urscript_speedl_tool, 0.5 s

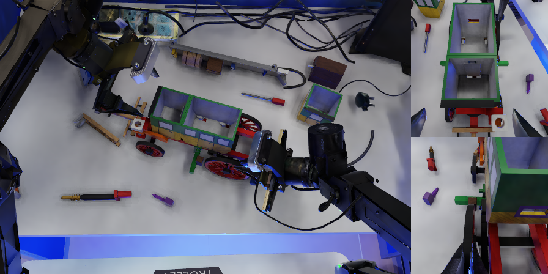R 117 767 254, -84 49 23, 27 0 96, 8. L -74 673 365, 69 70 -20, -28 0 -96, 86. Camera 856, 5 92 38, 100 -6 0

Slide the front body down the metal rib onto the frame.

speedl(in_tool([0.000, 0.001, 0.000, 0.00, 0.00, 0.00]), a=5) # right
rq_move(196) # right
speedl(in_tool([0.000, 0.000, 0.001, 0.00, 0.00, 0.00]), a=5) # left
rq_move(6) # left
